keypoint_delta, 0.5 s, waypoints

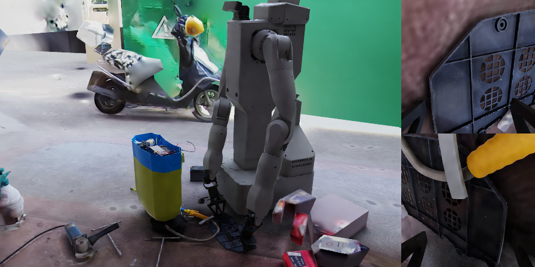R 107 1137 1770, 26 81 -52, -33 58 74, 89. L 211 1144 1495, -18 91 36, -27 -40 87, 89. Camera 1176, 0 34 94, 100 0 0

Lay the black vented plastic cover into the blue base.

R502498493500503504502498496 L495500523499498504501502496
